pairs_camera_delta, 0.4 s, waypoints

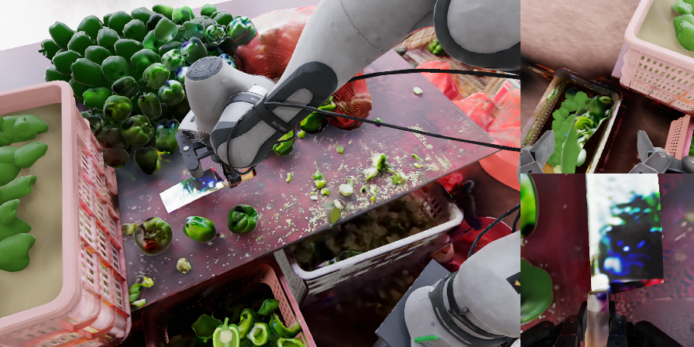R -76 16 871, 6 58 81, -39 -74 55, 25. L -467 362 211, -35 22 91, 73 -55 41, 89. Camera 1138, 1 -57 -82

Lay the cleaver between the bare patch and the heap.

R: position x=-42 y=-14 z=+8 rotation rx=+0.6 ry=-2.3 rz=+3.3 grip=-25
